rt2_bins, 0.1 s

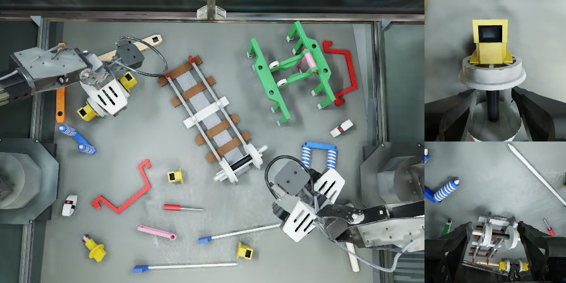R -21 -169 108, 25 32 -91, -76 65 2, 67. L 205 247 37, 0 1 -100, -77 -63 0, 35. Camera -4 0 845, 13 -1 -99, 1 -100 1

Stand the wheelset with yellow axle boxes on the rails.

0 128 128 128 128 128 128 0 128 128 128 128 128 128 120
